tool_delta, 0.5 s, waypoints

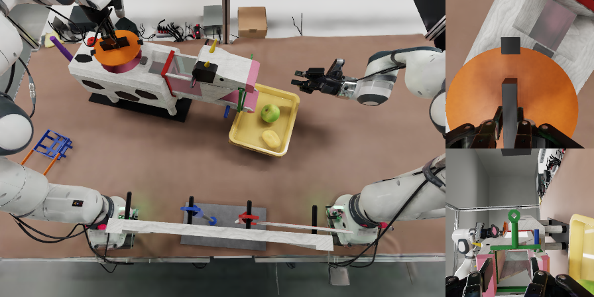R 286 766 595, -97 0 25, 0 100 -1, 47. L -421 641 668, 0 100 -2, 26 -2 -97, 17. Camera 1040, -2 94 35, 100 2 0

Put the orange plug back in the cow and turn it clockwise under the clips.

R500500500500500500499 L495496504502500502484
